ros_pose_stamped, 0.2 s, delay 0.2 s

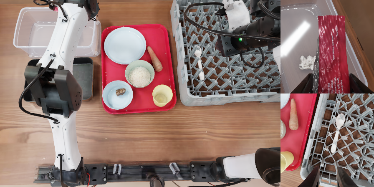R 364 -215 284, 39 11 -91, 28 -96 0, 19. L 563 269 183, 46 53 -71, 88 -39 28, 41. Camera 63 31 783, 30 -1 -95, -2 -100 0
right_pose: {position: {x: 0.3637, y: -0.2149, z: 0.2837}, orientation: {x: -0.968, y: -0.136, z: -0.207, w: 0.029}}
right_gripper: {position: 0.0194}
left_pose: {position: {x: 0.5627, y: 0.2692, z: 0.1828}, orientation: {x: -0.747, y: -0.544, z: -0.372, w: 0.086}}
left_gripper: {position: 0.0405}

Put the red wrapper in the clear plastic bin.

right_pose: {position: {x: 0.3638, y: -0.2149, z: 0.2835}, orientation: {x: -0.968, y: -0.136, z: -0.207, w: 0.029}}
right_gripper: {position: 0.0197}
left_pose: {position: {x: 0.5602, y: 0.3366, z: 0.1916}, orientation: {x: -0.721, y: -0.575, z: -0.375, w: 0.092}}
left_gripper: {position: 0.0000}
